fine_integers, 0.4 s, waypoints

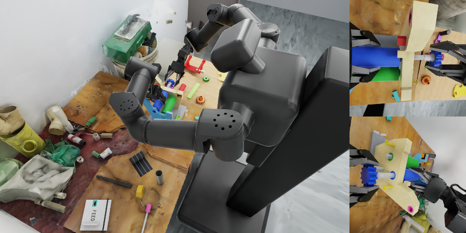R 401 -221 135, 6 88 -48, 96 8 25, 44. L 390 -76 142, -21 -28 -94, -97 -7 24, 44. Camera -1 540 1028, 25 -52 -82, -90 -44 0
40146,-22105,13505,-14288,-17955,-11174,4440,39006,-7638,14160,20716,-18597,528,4380

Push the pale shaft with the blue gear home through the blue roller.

40131,-21645,13514,-14277,-17956,-11161,0,39035,-7624,14150,20717,-18613,524,0
